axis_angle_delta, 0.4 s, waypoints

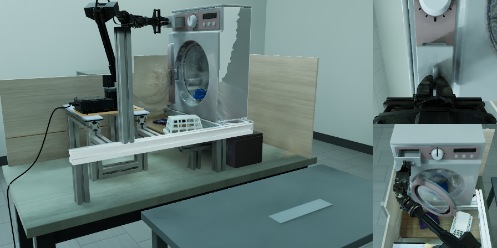R 279 129 426, 100 2 -1, -1 0 -100, 7. Camera -480 -1294 353, 50 83 -23, 86 -52 0

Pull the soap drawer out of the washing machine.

position: -1.1 -0.2 0.0; rotation: 0.57 -0.75 0.34 0.2; gripper: 0.0
